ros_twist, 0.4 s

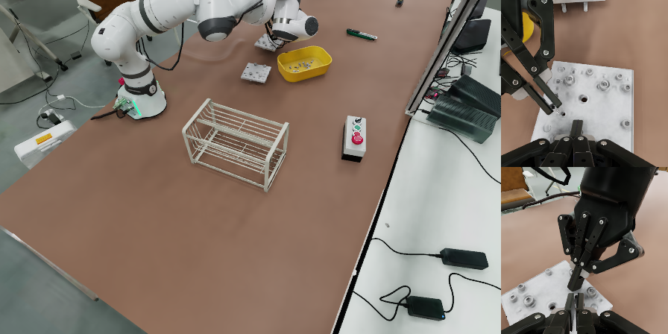R 278 146 66, -65 52 -56, 63 78 -1, 7. L 241 173 50, 8 -53 -84, -99 -14 0, 0. Camera 861 -1133 869, -30 51 -81, 87 50 -1

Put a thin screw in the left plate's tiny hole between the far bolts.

right_twist: {linear: {x: -0.006, y: -0.007, z: -0.014}, angular: {x: 0.00, y: 0.00, z: 0.00}}
right_gripper: {position: 0.000}
left_twist: {linear: {x: -0.001, y: 0.002, z: -0.002}, angular: {x: 0.00, y: 0.00, z: 0.00}}
left_gripper: {position: 0.000}
